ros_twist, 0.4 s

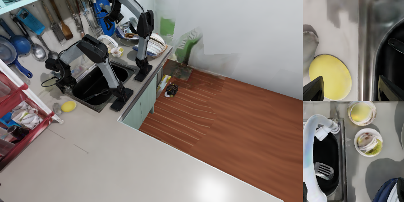R 269 -202 453, 44 -1 -90, -1 -100 0, 98. L 346 299 214, 22 27 -94, -2 -96 -28, 60. Camera -467 617 962, 27 -53 -80, -89 -46 0

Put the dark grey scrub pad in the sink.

right_twist: {linear: {x: 0.000, y: 0.000, z: 0.000}, angular: {x: 0.00, y: 0.00, z: 0.00}}
right_gripper: {position: 0.098}
left_twist: {linear: {x: 0.009, y: 0.107, z: -0.005}, angular: {x: 0.09, y: 0.23, z: -0.62}}
left_gripper: {position: 0.060}
